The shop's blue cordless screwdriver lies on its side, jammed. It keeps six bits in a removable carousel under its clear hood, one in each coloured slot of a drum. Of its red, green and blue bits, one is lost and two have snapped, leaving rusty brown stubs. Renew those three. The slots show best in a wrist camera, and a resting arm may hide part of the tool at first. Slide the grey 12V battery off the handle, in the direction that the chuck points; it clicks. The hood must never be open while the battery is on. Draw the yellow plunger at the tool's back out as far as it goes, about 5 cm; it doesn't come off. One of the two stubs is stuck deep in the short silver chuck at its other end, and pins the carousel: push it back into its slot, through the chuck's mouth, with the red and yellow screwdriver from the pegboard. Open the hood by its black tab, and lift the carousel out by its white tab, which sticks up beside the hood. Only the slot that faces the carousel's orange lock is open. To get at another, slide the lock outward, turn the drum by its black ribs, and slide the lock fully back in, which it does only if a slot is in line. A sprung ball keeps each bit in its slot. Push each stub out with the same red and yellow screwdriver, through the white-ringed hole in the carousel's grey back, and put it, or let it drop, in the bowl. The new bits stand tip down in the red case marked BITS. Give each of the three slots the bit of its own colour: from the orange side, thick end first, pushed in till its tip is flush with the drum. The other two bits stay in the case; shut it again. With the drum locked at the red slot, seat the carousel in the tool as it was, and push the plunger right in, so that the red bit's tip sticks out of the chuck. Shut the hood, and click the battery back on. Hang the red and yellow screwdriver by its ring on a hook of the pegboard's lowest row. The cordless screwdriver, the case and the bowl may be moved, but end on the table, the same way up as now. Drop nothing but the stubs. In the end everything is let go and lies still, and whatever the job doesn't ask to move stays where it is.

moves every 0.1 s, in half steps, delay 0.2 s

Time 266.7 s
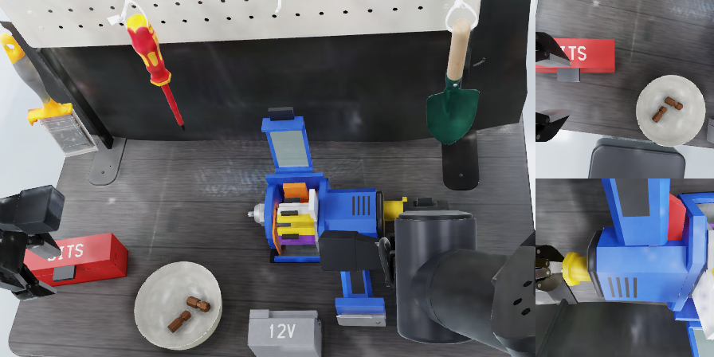C557 R521703355504570571503429570000e538596270 L391687332518598502509500400050e348604259

R497484494e519496492
hold
hold
hold
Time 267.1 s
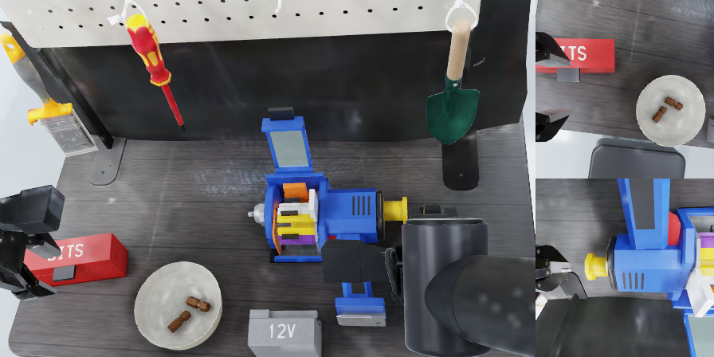C557 R520698351503570571503429570000e546591269 L391687332518598502509500400050e348604259

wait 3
R482482504501510512540
R465462508505520526540
R455450514507522531540
R459452512507522529522
R461454512507524529509
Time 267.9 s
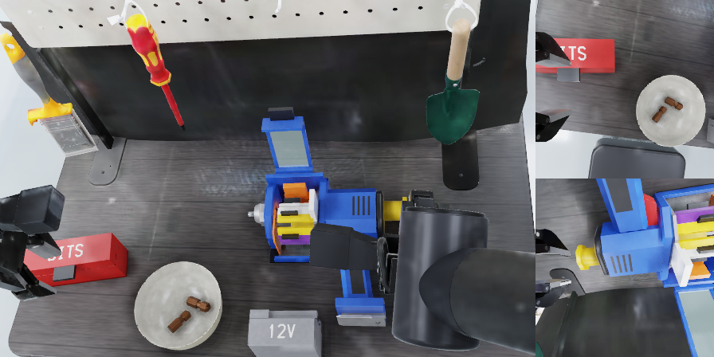C557 R514692352501569572522429567041e548591268 L391687332518598502509500400050e348604259

R459454512507524531500
R459454512507522531500
R459456512507522529500
R459460512507524529500
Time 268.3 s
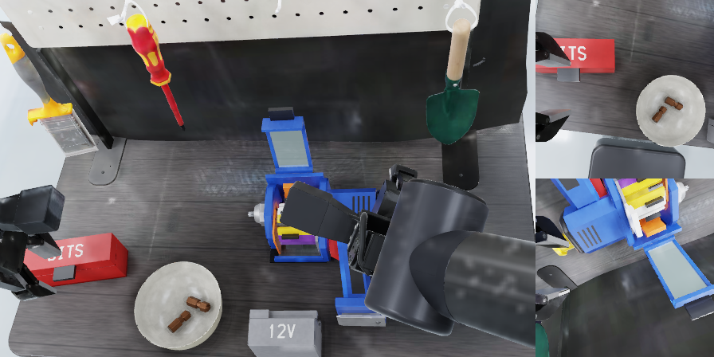C557 R506683355499565576548434558049e550591267 L391687332518598502509500400050e348604259

R457462510507524531500
R457466510507522531500
R459468510507522531500
R457470510505522530500
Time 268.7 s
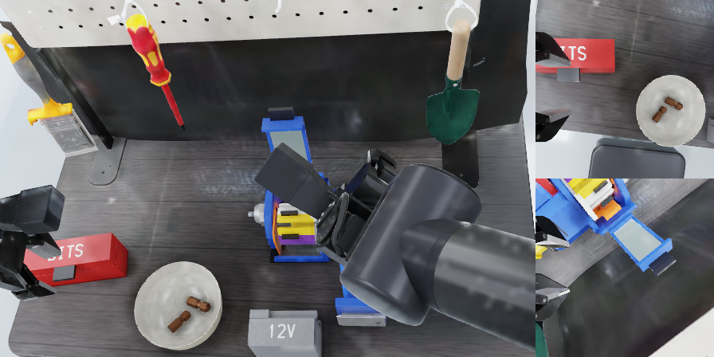C557 R498674357498561579571445544049e549594265 L391687332518598502509500400050e348604259

R455472509505522530500e485534487
R455474511507524531500e481538486
R456480506505524532500
R459482508505522532500
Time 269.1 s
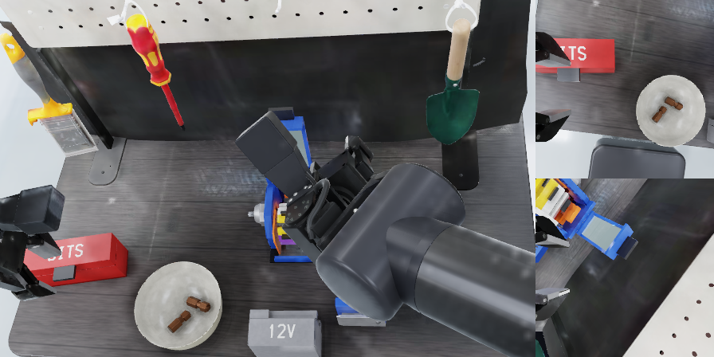C557 R490668359499557582588461528049e547599263 L391687332518598502509500400050e348604259

R459482510507524531500
R476494504502514516500
R476496502501510514500
R479488508504516520500
